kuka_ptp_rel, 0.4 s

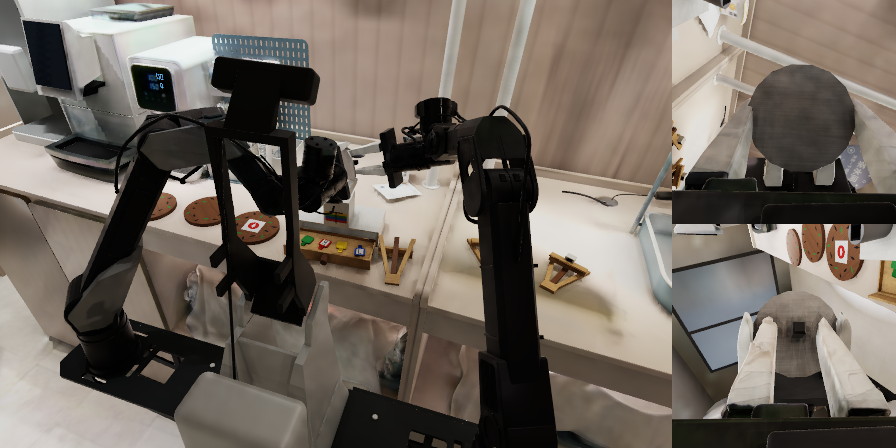R joints 23 131 -103 7 53 64, 437 12 241, 10 94 -33, -17 -31 -93, 30. L joints -49 122 -62 -51 44 -115, 431 22 238, 98 -10 -15, 17 30 94, 76. Camera -317 -201 652, 76 26 -59, 32 -95 0

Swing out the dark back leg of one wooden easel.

R: PTP_REL {A1 -0.98, A2 -9.88, A3 17.02, A4 2.16, A5 -12.94, A6 -17.86}
R: GRIP(30.4)
L: PTP_REL {A1 2.12, A2 -1.57, A3 -1.11, A4 6.17, A5 -4.76, A6 8.26}
L: GRIP(63.9)
